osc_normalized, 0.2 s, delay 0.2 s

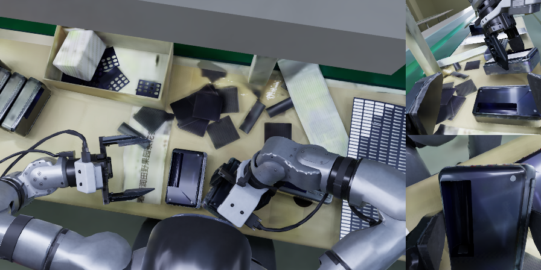R 148 -29 59, -34 34 -88, 44 88 18, 70. L 170 124 130, 26 -96 -2, -93 -25 -25, 79. Camera 94 12 935, 18 3 -98, 16 -99 0

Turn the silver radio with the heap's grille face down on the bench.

[-0.001, -0.026, -0.021, -0.100, -0.067, 0.040, -0.46, -0.007, 0.006, -0.009, 0.008, 0.008, 0.010, -1.00]
